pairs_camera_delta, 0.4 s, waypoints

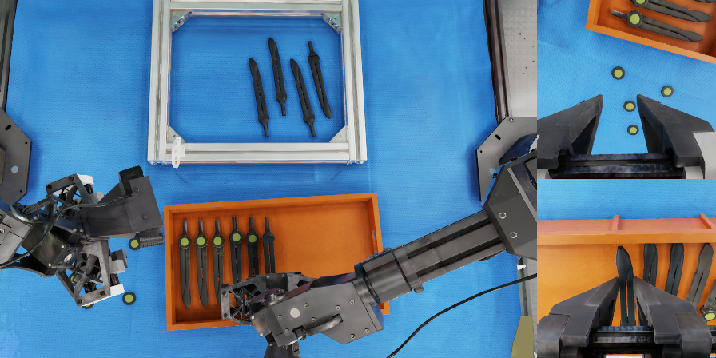R 6 168 728, -4 9 100, -100 6 -5, 12. L -208 82 645, 17 14 98, 33 92 -19, 30. Camera 787, 4 -19 -98

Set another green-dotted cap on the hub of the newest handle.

R: position x=+2 y=-3 z=+4 rotation rx=+0.1 ry=+0.5 rz=+0.0 grip=-12 | L: position x=-49 y=+29 z=+20 rotation rx=+1.2 ry=+8.1 rz=+18.5 grip=+1
